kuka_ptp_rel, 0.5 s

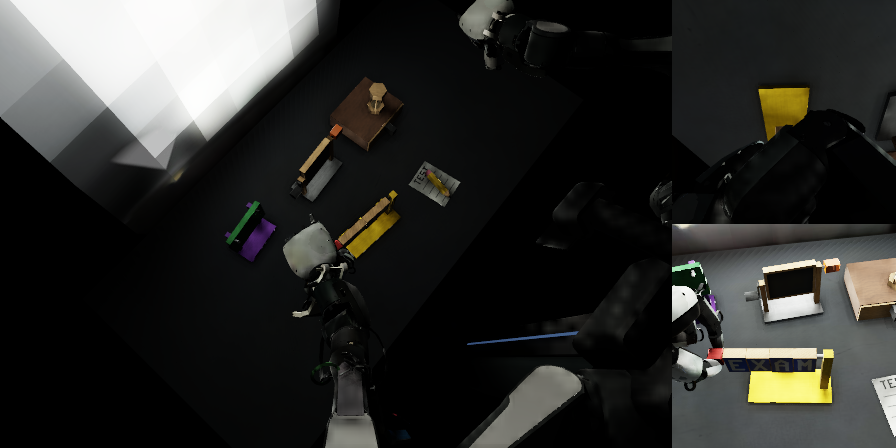R joints 2 -39 45 -61 -65 -13, 410 -369 191, 9 18 -98, 89 -46 0, 30, tips -48 -100 66, -48 -44 71, -30 -74 2, -42 -74 -12, -52 -71 -29. L joints 61 -41 43 -39 -38 70, 383 153 113, -7 -57 -82, 99 -13 1, 18, tips 11 -91 76, 12 -46 77, 18 -73 14, 36 -72 6, 55 -70 -2. Camera 239 317 1011, 19 -21 -96, -76 -65 0

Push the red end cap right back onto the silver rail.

R: GRIP(35.3)
L: PTP_REL {A1 0.00, A2 -0.05, A3 0.08, A4 0.07, A5 0.00, A6 0.05}
L: GRIP(33.2)
L: SET_thumb({thumb_x -0.5, thumb_y -2.9, thumb_z 0.8})
L: SET_index({index_x -0.1, index_y 1.5, index_z 0.5})
